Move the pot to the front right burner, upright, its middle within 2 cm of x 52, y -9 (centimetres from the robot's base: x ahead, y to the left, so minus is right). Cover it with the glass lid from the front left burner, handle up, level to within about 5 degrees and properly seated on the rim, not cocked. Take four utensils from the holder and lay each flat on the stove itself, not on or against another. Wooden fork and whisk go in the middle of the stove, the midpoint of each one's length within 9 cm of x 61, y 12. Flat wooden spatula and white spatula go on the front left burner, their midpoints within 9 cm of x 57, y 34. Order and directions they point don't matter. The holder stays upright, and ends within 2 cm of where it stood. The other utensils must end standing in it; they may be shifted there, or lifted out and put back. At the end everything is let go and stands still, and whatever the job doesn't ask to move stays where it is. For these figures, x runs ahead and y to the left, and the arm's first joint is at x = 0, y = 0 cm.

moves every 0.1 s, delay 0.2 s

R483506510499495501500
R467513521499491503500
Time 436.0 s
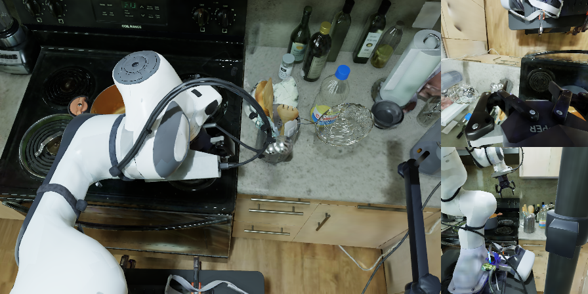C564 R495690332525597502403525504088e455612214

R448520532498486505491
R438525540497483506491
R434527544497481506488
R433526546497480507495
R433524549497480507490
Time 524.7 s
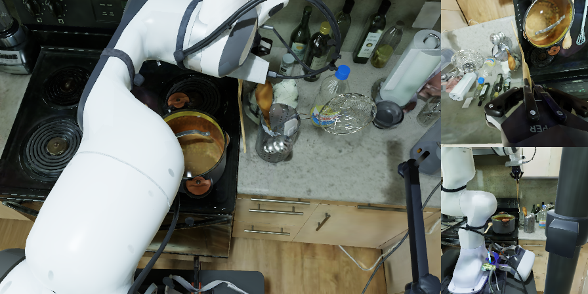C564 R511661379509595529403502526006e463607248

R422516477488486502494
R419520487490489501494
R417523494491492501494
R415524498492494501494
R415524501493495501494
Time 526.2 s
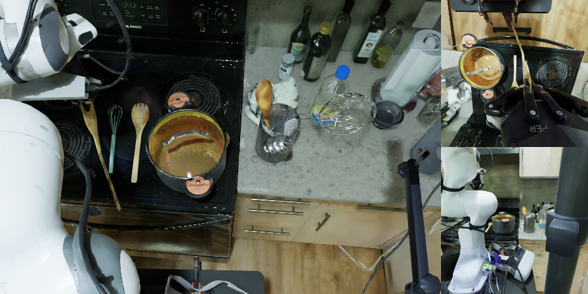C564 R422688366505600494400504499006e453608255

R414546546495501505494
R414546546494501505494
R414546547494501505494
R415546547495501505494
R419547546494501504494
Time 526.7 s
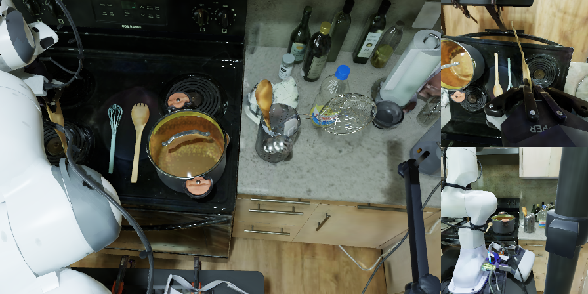C564 R394703375504599488400504499006e443616276

R423547544494501503494
R443548545495501502494
R460550546496501503494
R477550548499501508494
R487549550502502512494
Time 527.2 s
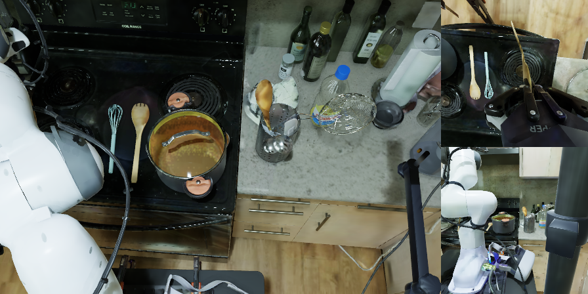C564 R369720385503599483400503499006e431633296

R491546552506501519494
R492543552509500526494
R490543549510501531494
R492546544510502533494
R492548538510503533494
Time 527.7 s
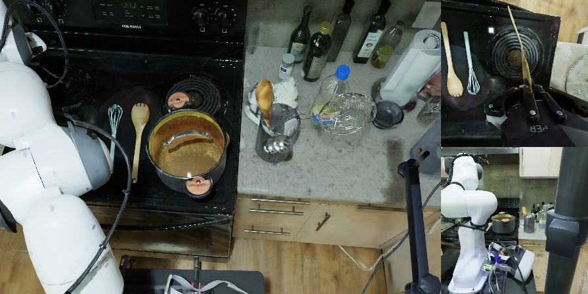C564 R365737401490599489401490500006e431645306

R492550535511504533494
R492548530511505531494
R493546527510506529494
R495541523509506525494
R496536522509506523494
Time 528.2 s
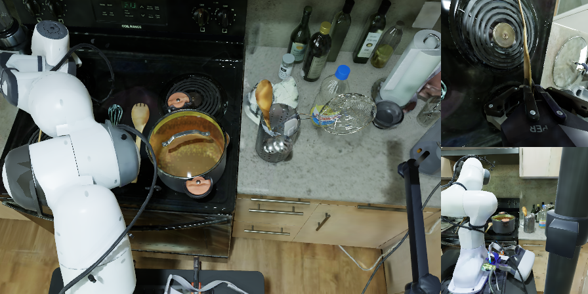C564 R364754413456590501410456500006e441651313

R498530520508506517494
R499525518507506513494
R500515515506505508494
R500507513504504506494
R502505511503504505494
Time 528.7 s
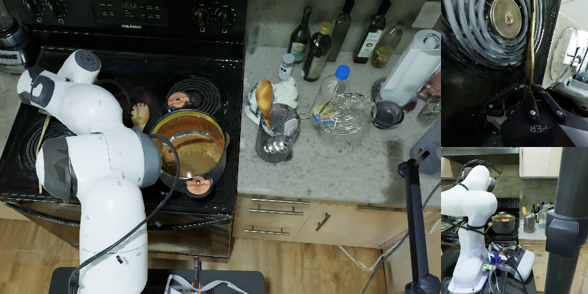C564 R362767416440579509420439500006e448660318

R503505510503504504494
R503505510502503504494
R504505509502503504494
R504505509502503504494
R504505509502503504494
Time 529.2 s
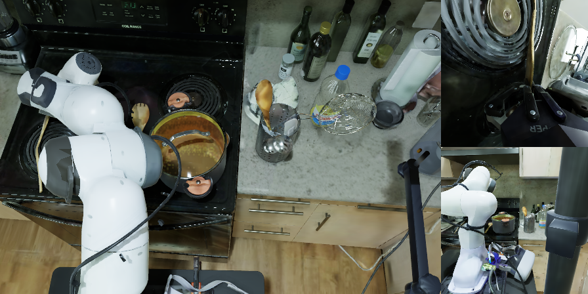C564 R361767417439578511421438499006e448661319

R504505509502503504494
R504505509502503504494
R505505509502503504494
R505505508501503503494
R505505507501502502494
R504505506
R504504506
R504504506
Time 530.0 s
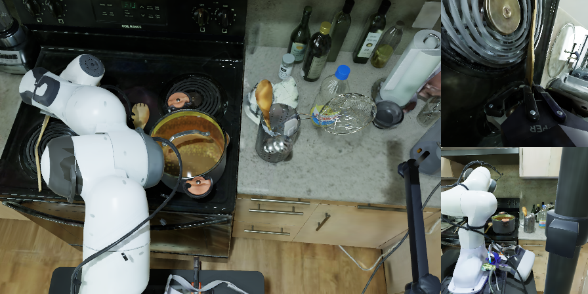C564 R361767418437577512423436500006e449662319

R504504505
R504504505
R504504505
R504504505
R504504505
R504504505
R503504504
R503504503
R503504503
R502504503
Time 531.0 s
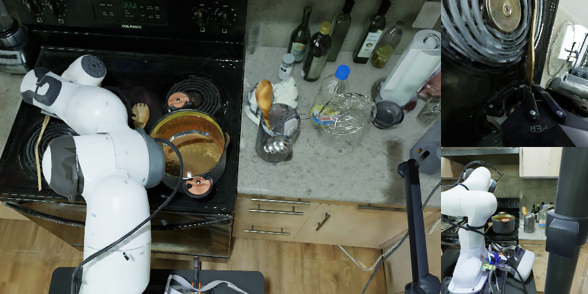C564 R362767419436576513424436500006e449662319

R502504503
R502504503
R502504503
R502504503
R502503503
R502503502
R502503502
R502503502
R502503502
R502503502
R502503502500500500516
R502503502500500500516
R502503501500500500515
R499498501500500500507
R497492502
R495488502
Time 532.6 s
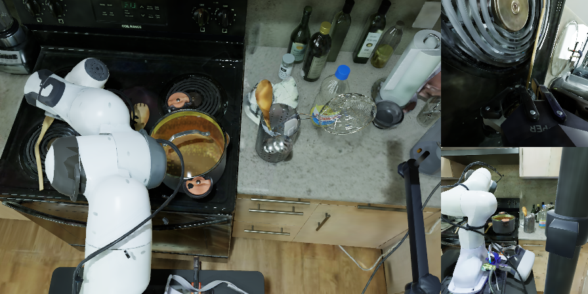C564 R363771419436576514423436500022e450664320

R495488502
R495488501
R495488501
R495488501
R495488501
R505476499
R515464496
R530452491498502499500
R542445483497503497500
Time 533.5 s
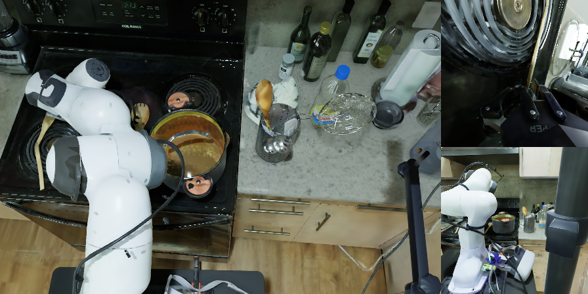C564 R364770420436576515423436500022e451663319

R556444471494506493500
R566446461490509489500
R574449454488513485500
R579452451487515483500
R582452449486517481500
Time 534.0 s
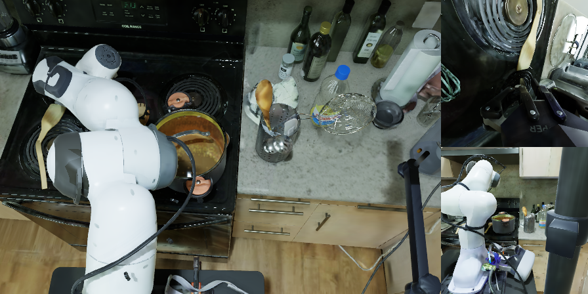C564 R380755421441579519421439505022e457650313

R583453449486518481500
R583454449487518480500
R581455450487518480500
R580457450487518481500
R579458452488519481500
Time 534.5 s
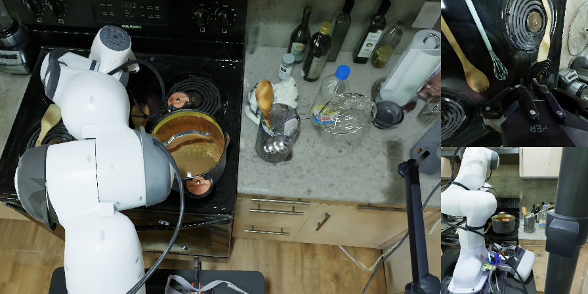C564 R409740413461590518414457526022e457629298

R580460453488519482500
R580461454489519482500
R580464456489518483500
R580466458490517483500
R581469460490517484500
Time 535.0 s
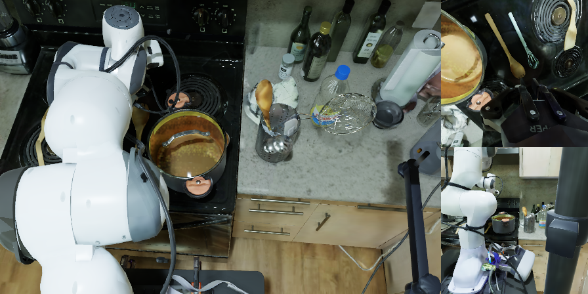C564 R439726403484598513414480547022e458618284

R582472461491516485500
R583474463491516486500
R584475465492516486500
R584478469492515486500
R584480474492515486500
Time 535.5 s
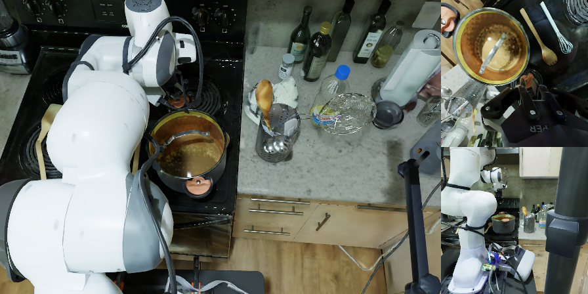C564 R470717394503600506421499562022e460614277

R583487479492515487500
R584492484492515487500
R585501491492514488500
R586508497492514488500
R586513501492514488500
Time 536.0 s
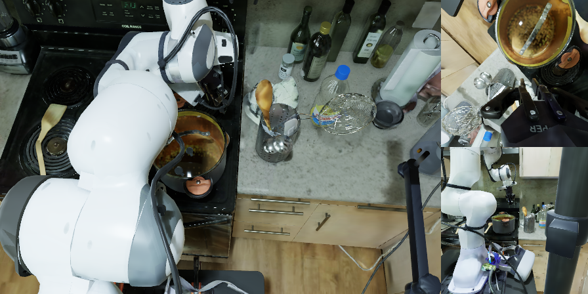C564 R501712388518598498432514572022e465615277

R587516503492514488500
R584517504493513489500
R582517504493513489500
R564523501494510491500
R548528498495508493500
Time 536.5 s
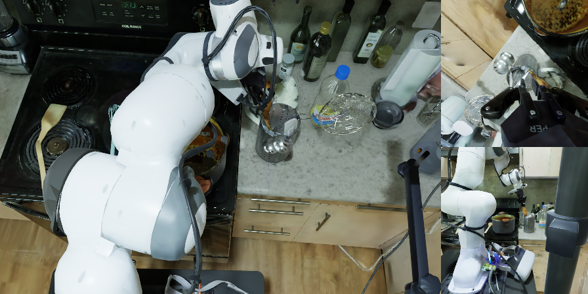C564 R532719389528595489443526578022e471622287

R530530496496506495500
R520529496498505496500
R514521497500504496500
R512514497500504496500
R510505496500504496500
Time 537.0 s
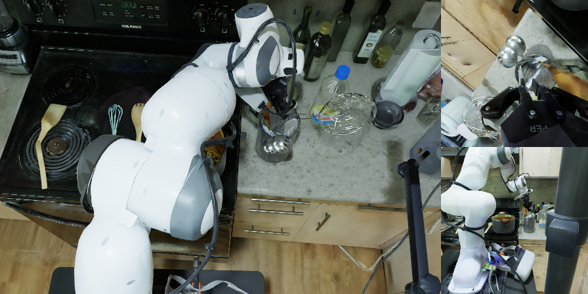C564 R547731388532593483449532580022e476630296

R508499496500504497500
R507496496500503497500
R506495497500503497500
R506495497500503497500
R506495497500503497500
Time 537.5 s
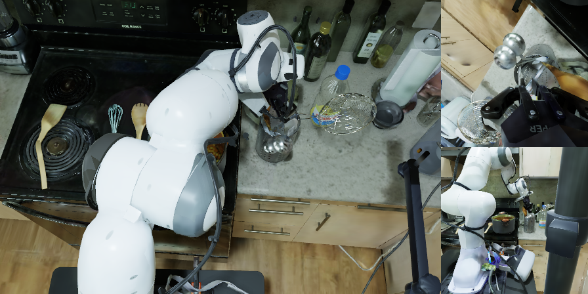C564 R548735388532593483449532580022e477632298

R506495497500503497500
R506495497500503497500
R505495497500503498500
R502496497
R500497497
R499498498
R498498498
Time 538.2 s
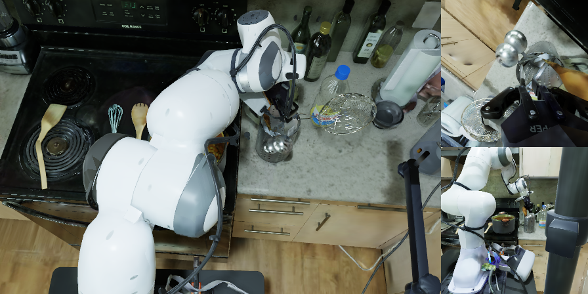C564 R550734388534593483451533581022e478632298

R498498498
R498498498
R498498498
R498498498
R498499498
R498499498
R498499497
R501505496
R505512494500500500500
R508519493
R509524493501499501500
R508525494
R506522495
